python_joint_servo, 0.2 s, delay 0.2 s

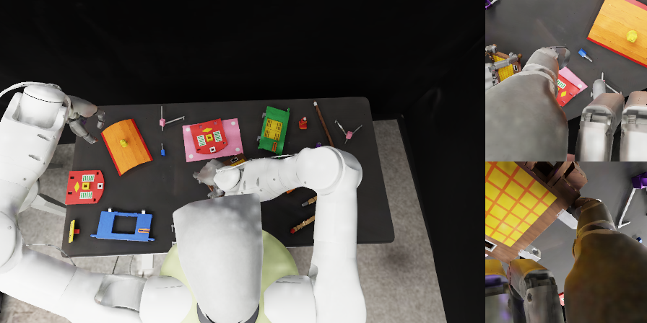R joints 108 -6 -47 100 -67 -10 -24, 365 76 84, -5 7 -100, -85 -53 0, 67, tips -49 -55 204, -48 -134 202, -20 -74 103, 1 -77 96, 20 -84 87. L joints 144 -57 -56 77 -89 45 24, 477 389 320, -28 4 -96, 96 1 -28, 41, tips -47 69 201, -46 120 202, -20 74 102, 0 76 96, 18 82 86. Camera 58 -20 1217, 33 -2 -94, -3 -100 1
right.servo_j([1.890, -0.104, -0.814, 1.745, -1.177, -0.170, -0.416])
right.gripper.move(0.067)
right.move_thumb(-0.049, -0.055, 0.204)
right.move_index(-0.048, -0.134, 0.202)
right.move_middle(-0.020, -0.074, 0.103)
right.move_ring(0.001, -0.077, 0.096)
right.move_little(0.020, -0.084, 0.087)
left.servo_j([2.514, -0.992, -0.975, 1.342, -1.560, 0.791, 0.427])
left.gripper.move(0.041)
left.move_thumb(-0.047, 0.069, 0.201)
left.move_index(-0.046, 0.120, 0.202)
left.move_middle(-0.020, 0.074, 0.102)
left.move_ring(0.000, 0.076, 0.096)
left.move_little(0.018, 0.082, 0.086)

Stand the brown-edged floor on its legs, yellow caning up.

right.servo_j([1.856, -0.097, -0.827, 1.716, -1.190, -0.191, -0.405])
right.gripper.move(0.059)
left.gripper.move(0.040)
